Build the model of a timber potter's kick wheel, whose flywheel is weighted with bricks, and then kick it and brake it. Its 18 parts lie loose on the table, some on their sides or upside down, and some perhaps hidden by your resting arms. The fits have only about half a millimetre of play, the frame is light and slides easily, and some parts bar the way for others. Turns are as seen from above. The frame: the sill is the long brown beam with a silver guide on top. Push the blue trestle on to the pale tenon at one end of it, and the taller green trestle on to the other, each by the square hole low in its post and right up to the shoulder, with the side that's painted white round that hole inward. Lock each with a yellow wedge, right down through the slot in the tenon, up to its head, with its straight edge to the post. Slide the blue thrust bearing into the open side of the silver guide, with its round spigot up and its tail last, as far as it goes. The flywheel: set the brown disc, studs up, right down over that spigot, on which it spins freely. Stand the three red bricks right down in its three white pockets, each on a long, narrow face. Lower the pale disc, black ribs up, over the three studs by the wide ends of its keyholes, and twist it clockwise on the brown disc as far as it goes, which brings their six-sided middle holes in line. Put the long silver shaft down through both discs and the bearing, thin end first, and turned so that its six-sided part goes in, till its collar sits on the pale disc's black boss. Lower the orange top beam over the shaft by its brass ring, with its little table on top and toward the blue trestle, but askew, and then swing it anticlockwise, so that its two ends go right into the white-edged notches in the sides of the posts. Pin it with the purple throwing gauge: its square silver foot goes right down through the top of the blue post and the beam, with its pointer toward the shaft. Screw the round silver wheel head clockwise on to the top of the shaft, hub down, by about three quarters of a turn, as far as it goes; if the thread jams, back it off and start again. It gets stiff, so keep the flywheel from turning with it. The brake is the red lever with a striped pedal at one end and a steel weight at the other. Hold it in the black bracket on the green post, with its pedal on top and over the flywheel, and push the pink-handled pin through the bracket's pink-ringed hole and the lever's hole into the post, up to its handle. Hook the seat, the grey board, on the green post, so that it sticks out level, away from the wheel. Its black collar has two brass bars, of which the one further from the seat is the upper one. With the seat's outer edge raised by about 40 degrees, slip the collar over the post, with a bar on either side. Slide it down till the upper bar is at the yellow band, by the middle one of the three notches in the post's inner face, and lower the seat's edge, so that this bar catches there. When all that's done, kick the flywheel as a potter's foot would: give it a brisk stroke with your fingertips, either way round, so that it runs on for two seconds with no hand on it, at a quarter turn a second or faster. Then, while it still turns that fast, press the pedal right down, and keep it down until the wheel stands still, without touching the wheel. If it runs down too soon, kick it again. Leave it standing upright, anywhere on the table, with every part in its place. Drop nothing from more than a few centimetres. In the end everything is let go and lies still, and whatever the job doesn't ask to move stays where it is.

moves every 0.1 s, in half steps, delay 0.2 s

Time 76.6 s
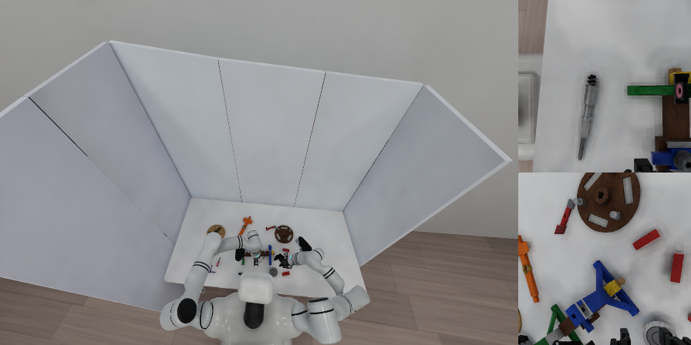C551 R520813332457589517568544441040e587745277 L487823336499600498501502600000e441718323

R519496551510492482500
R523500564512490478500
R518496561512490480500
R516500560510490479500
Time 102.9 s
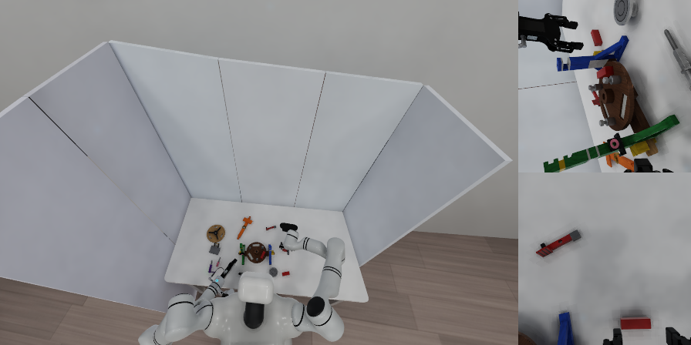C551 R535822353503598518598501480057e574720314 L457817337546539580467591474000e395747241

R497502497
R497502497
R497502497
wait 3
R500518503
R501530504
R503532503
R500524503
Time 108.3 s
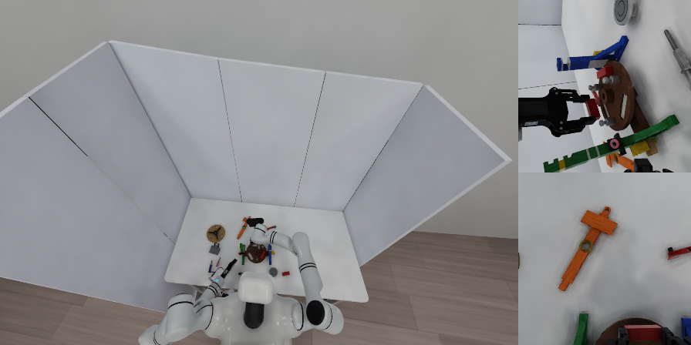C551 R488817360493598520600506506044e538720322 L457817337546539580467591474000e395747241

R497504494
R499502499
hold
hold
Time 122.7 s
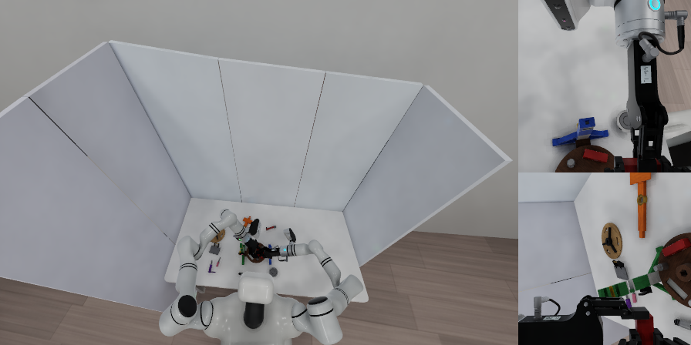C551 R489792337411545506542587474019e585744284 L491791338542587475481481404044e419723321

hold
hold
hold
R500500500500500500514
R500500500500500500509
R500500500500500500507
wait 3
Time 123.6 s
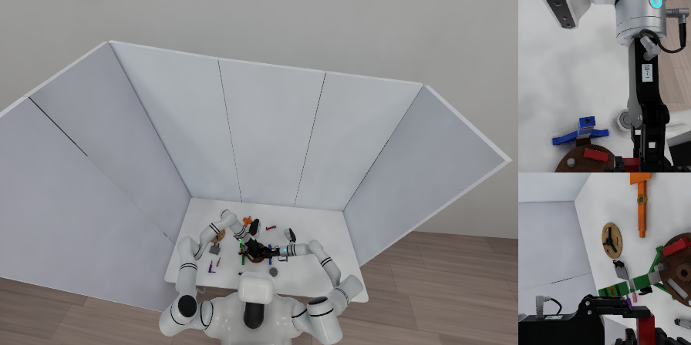C551 R489792337411545506542587474027e585744284 L490792338542587475481481404044e419723321

R516492499
R528486498
R534488498
R521494499
R518496499
R518494499
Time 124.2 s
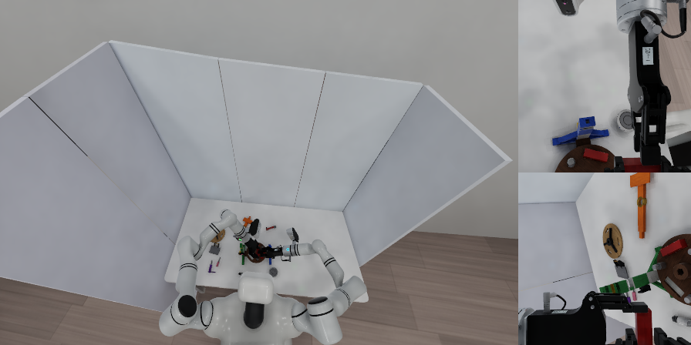C551 R493789336411545506542587474028e587743283 L490792338542587475481481404044e419723321

R518494499
R516494499
R516496499
R517496500
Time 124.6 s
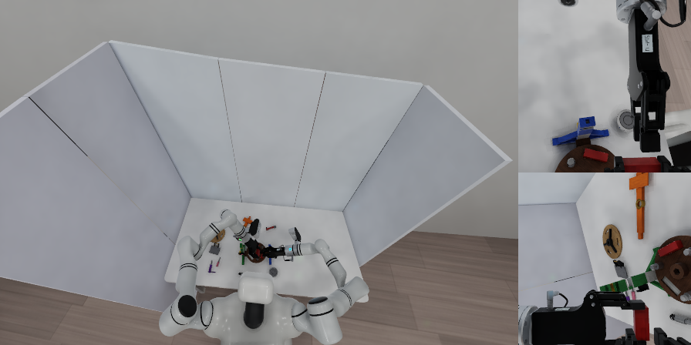C551 R496788336411545506542587474028e589741282 L490792338542587475481481404044e419723321

R516496499
R511498500
R506500500
hold
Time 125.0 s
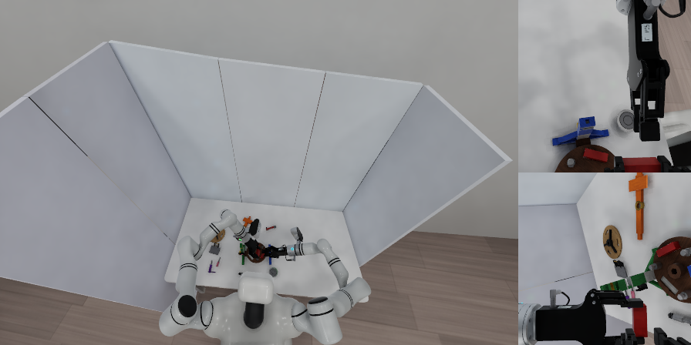C551 R498787336411545506542587474028e590741282 L490792338542587475481481404044e419723321

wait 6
R515508472494488503500 L489480500500488511490
R528516445490476507500 L477458500498476521490
R516512462491484506500 L483468505503486514490
R503518463491488506500 L487486507504486513490
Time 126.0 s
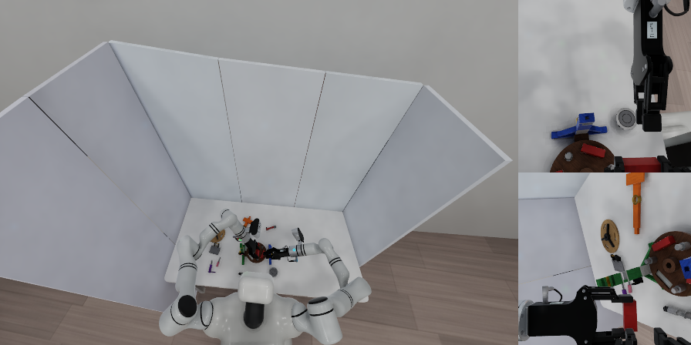C551 R502789330410544498543587475028e589741283 L489788337538590477492478403044e419721321

R506530449493484507500 L486492505501478518490
R509532452493484504500 L487490504501484516490
R499536459493484504500 L489502506501484516490
R496548459491482506500 L489512506501478518490
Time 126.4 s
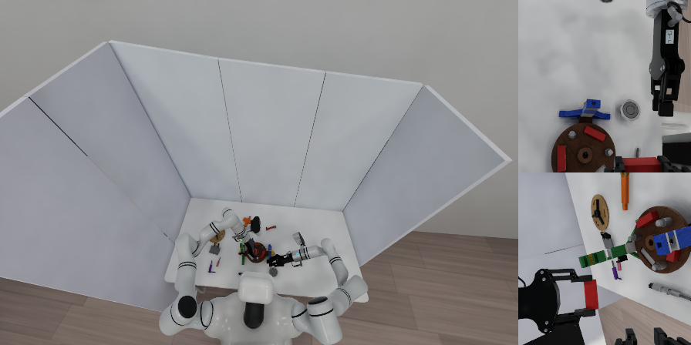C551 R505794322409540487542587475028e586742285 L486785338531593481506479402044e419718323

R493542462491484506500 L493512504504482516490
R492516483496492504500 L496526504504480516490
R493500496 L493544507505472520490
L491558508507472521490
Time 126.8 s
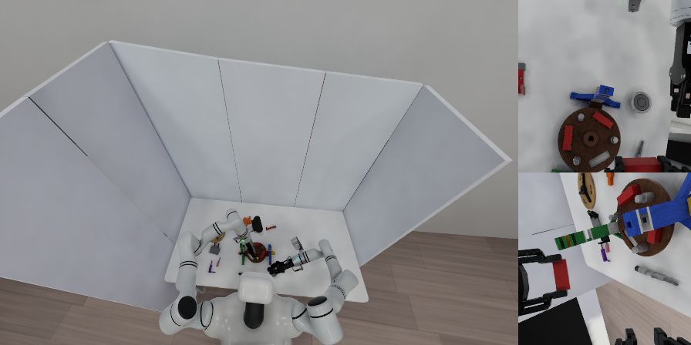C551 R505801316410537477542587475028e581744289 L484788339523596486522481404044e421717324

L493566510505474520490
L496544507503482511490
L496544507504484510490
L491554511506480511490
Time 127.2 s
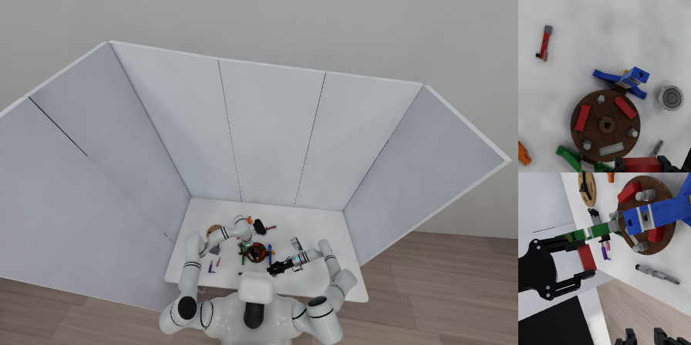C551 R504801316410536477542587475028e580745290 L482799341511599493542489410044e427720323

L490556507506484511490
L494536506504490507490
L497530503501492504490
L496528504503494503490
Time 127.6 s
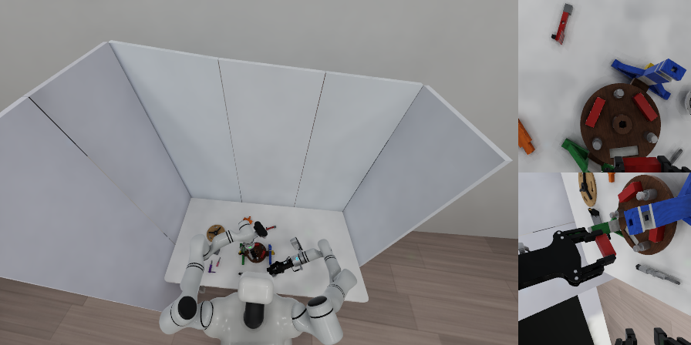C551 R504801316410536476542587475028e580745290 L480810342504600498554496416044e430724321

L494528503503494503490
L496522501
L499518501500496503490
L497516503
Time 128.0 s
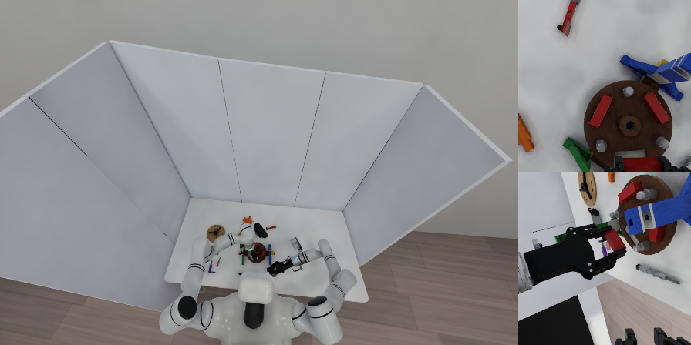C551 R504801315410536476542587475028e580745290 L479815343502600499557498418044e432726320

L499514501
L499514501501498501490
L496516501
L499512501501496501490
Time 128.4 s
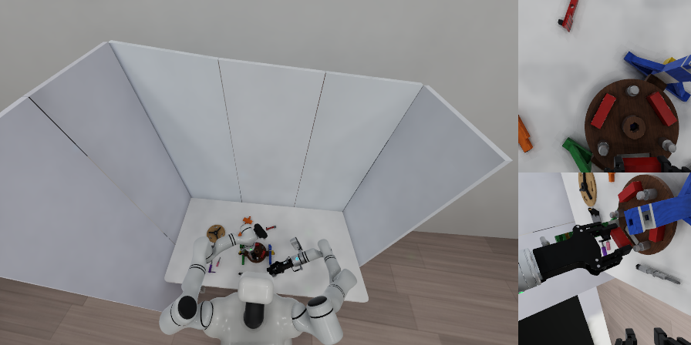C551 R504801315410536476542587475028e580745290 L479818343501600499558499419044e433727320

L499506501
hold
hold
hold
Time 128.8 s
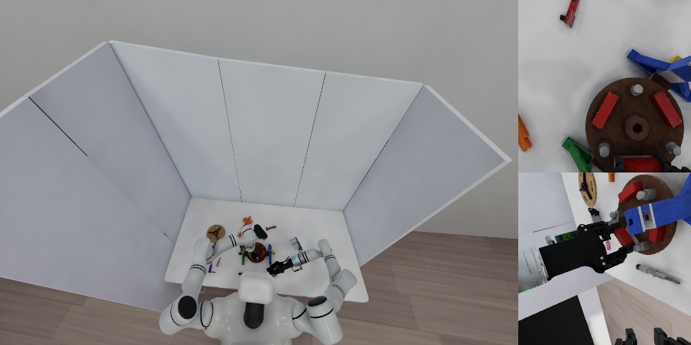C551 R504801315410536476542587475028e580745290 L479819343500600500559500420044e433728319

L499506501
L497512500503500497490
L499508499
L499508499
L497510503
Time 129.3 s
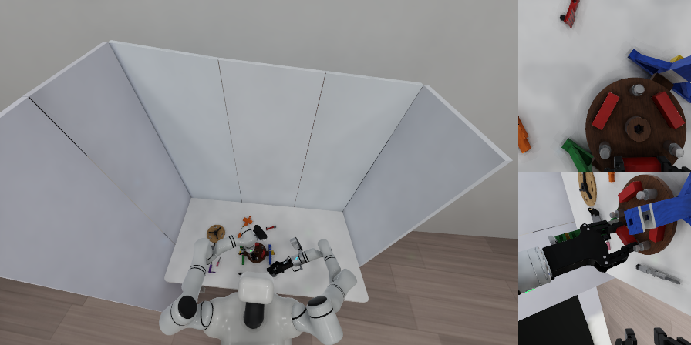C551 R504801315410536476542587475028e580745290 L479820343501600501559500420044e432729319

L499508501
hold
hold
hold
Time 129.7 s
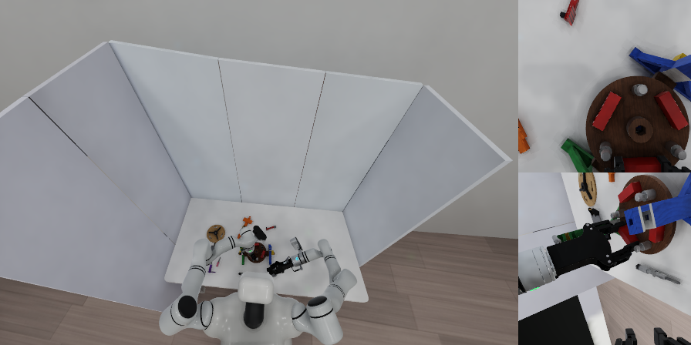C551 R504801315410536476542587475028e580745290 L478822343501600501560500420044e432730318

hold
L500500500500500500514
L500500500500500500509
L500500500500500500507
hold
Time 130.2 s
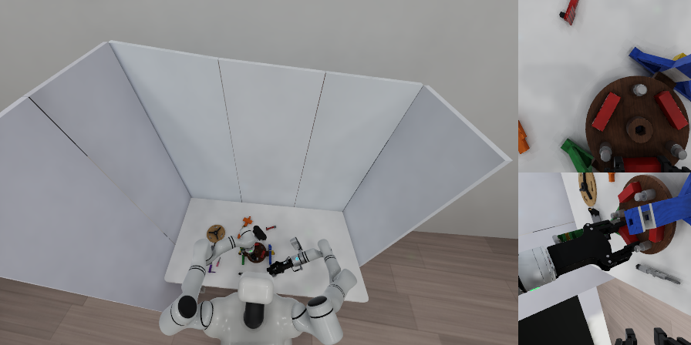C551 R504801315410536476542587475028e580745290 L478822343501600501560500420048e432730318

hold
hold
L500472500
L499444499
L499458504
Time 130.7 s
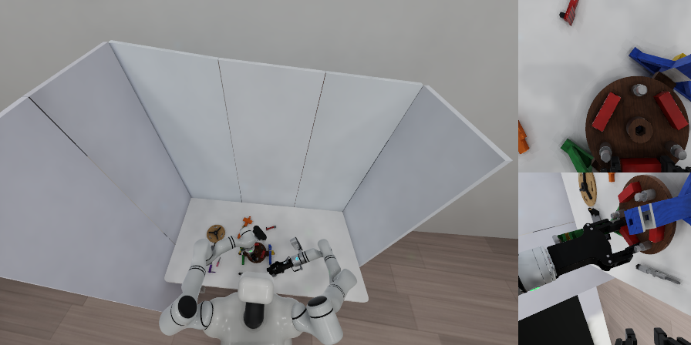C551 R504801315410536476542587475028e580745290 L478820343501600501560500420052e432729319

L496486504
hold
hold
hold
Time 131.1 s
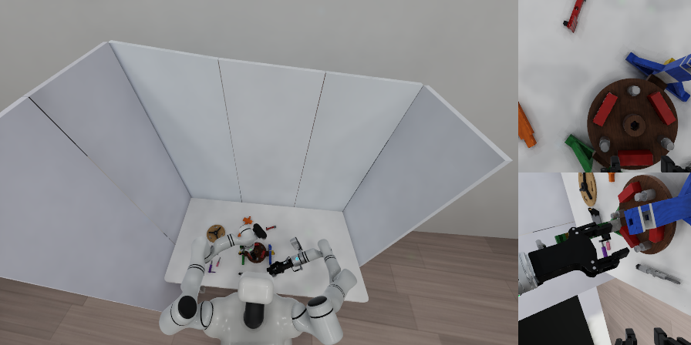C551 R504801315410536476542587475028e580745290 L478815343502600501559500420052e431727320

hold
L505486526501512501489
L513470551504524501489
L516468554506522503493
L511468554506524503500
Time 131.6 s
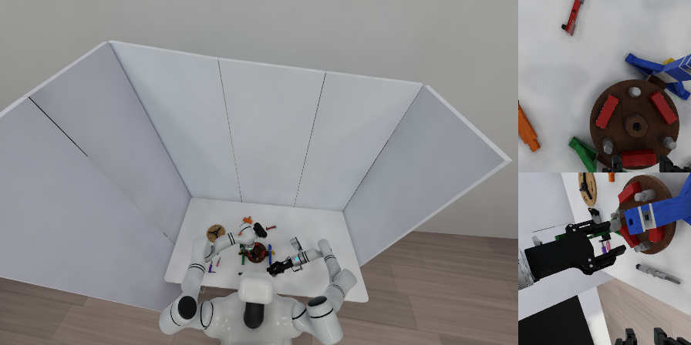C551 R504801315410536476542587475028e580745290 L479813346501600501554501416046e433725321

L505466559506532503500
L505476542504520501500
L494476542506520503500
L485474554506534506500
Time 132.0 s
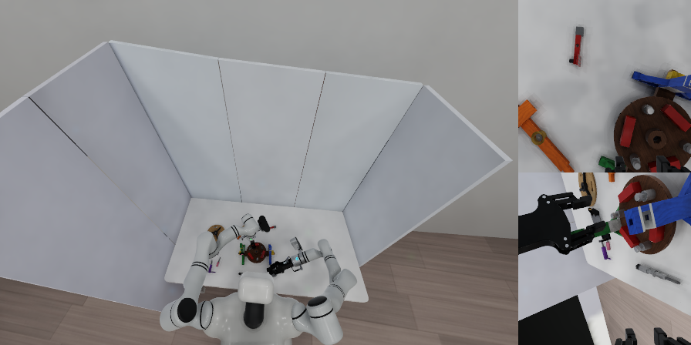C551 R504801315410536476542587475028e580745290 L480806359499600506536505407042e439718323

L474470562507534507500
L468474556506534506500
L460480550506534506500
L451482547507534507500
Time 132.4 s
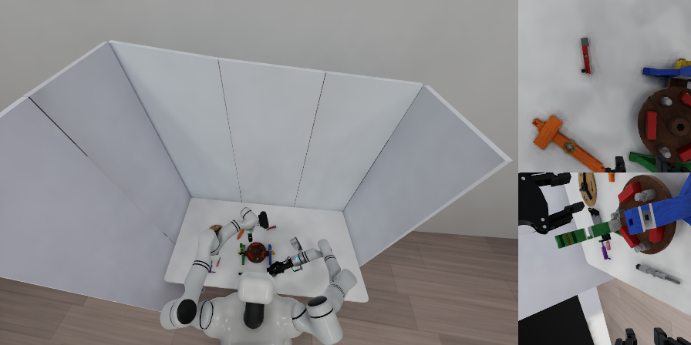C551 R504801315410536476542587475028e580745290 L476802368497600509512509401042e441714324

L443488542506534509500
L437494539506534509500
L433498534506534509500
L429502530504534510500
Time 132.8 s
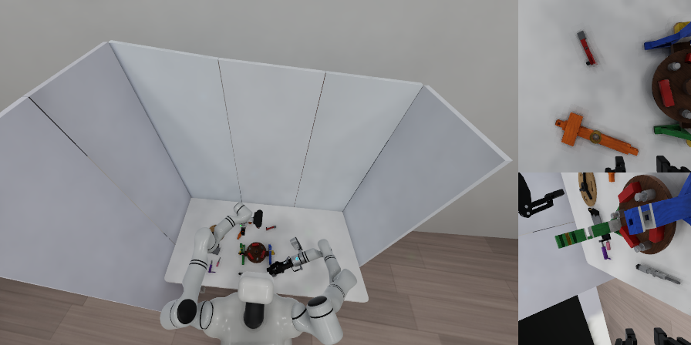C551 R504801315410536476542587475028e580745290 L465799378494599515481513403042e436711325

L456502518503518506500
L456506512503518506500
L443510516504530507500
L448510512503518506500
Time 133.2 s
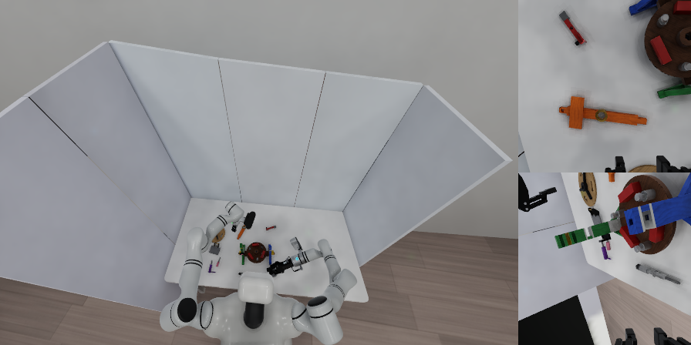C551 R504801315410536476542587475028e580745290 L455799382493598518464514408042e429712325

L450512509501518507500
L445518509503532509500
L450514506501520507500
L450518504503518509500
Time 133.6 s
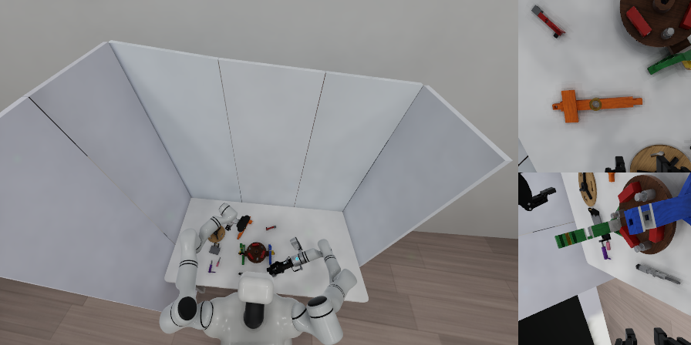C551 R504801315410536476542587475028e580745290 L445802384492597521446513417042e421713324

L448524504504528510500
L449522499501518507500
L453524498501520507500
L449534497503530511500
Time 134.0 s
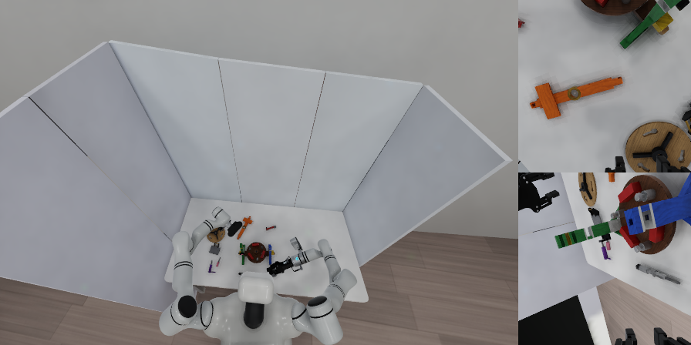C551 R504801315410536476542587475028e580745290 L433806384489596524431510428042e412716322

L455528494500518508500
L463528494501518507500
L466532494503524509500
L459536487501520510500
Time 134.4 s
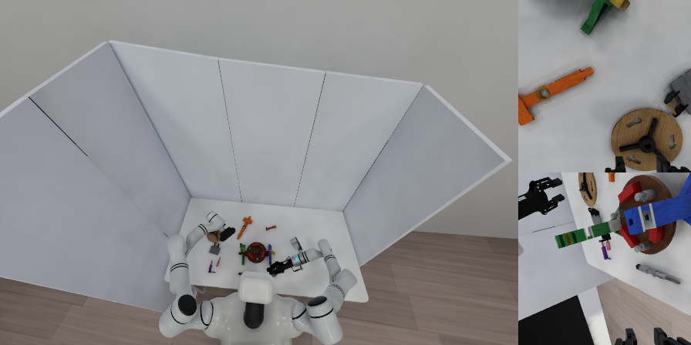C551 R504801315410536476542587475028e580745290 L427812384488595528419507442042e406718319

L476528495500516506500
L483526497501512504500
L487524498500506503500
L492522494500506503500
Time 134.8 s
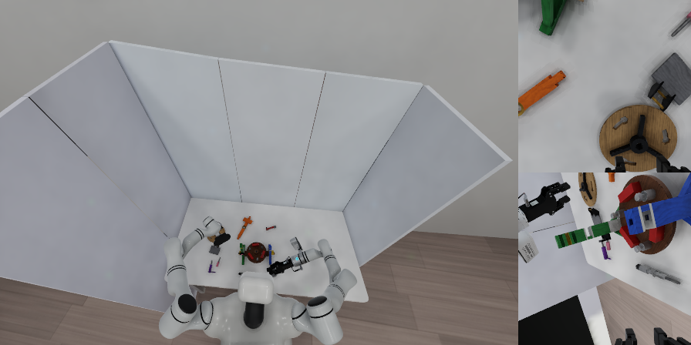C551 R504801315410536476542587475027e580745290 L420818383486594530412503452042e403721316

L494518497501506501500e500516492
L496516496499506501500
L497514497
L496514499501504501500
